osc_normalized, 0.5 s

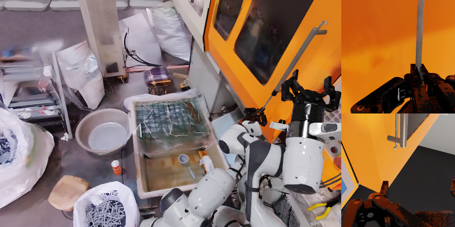R 206 -251 1424, 82 -37 43, 40 91 0, 87. L 415 -357 1039, 60 -80 1, 80 60 5, 7. Camera -219 252 1748, 67 -13 -73, -12 -99 6

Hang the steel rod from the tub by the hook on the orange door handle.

[0.000, 0.000, 0.000, 0.000, 0.000, 0.000, -0.99, -0.058, -0.007, -0.057, 0.008, -0.002, -0.020, 0.99]
